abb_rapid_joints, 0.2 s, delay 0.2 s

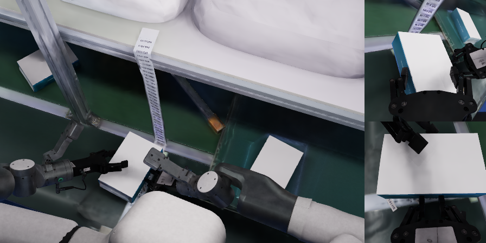R joints 69 24 -100 -110 67 31 -6, 282 169 64, 8 75 -66, 100 -9 1, 23. L joints -34 107 93 -121 -97 -18 -31, 284 275 96, 66 -63 -41, -37 -75 55, 70. Camera -62 -63 1279, 40 16 -90, 38 -93 0
T_ROB_R: MoveAbsJ [68.6,24.0,-100.2,-109.5,67.5,30.7,-5.8], vmax, fine, tool0;
T_ROB_R: g_MoveTo 23.0;
T_ROB_L: MoveAbsJ [-34.0,107.1,92.8,-121.2,-96.6,-18.0,-30.7], vmax, fine, tool0;
T_ROB_L: g_MoveTo 69.8;

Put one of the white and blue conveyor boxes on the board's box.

T_ROB_R: MoveAbsJ [69.7,28.3,-100.4,-112.3,66.5,29.6,-4.1], vmax, fine, tool0;
T_ROB_R: g_MoveTo 24.0;
T_ROB_L: MoveAbsJ [-34.2,105.3,92.4,-123.1,-96.0,-17.5,-29.9], vmax, fine, tool0;
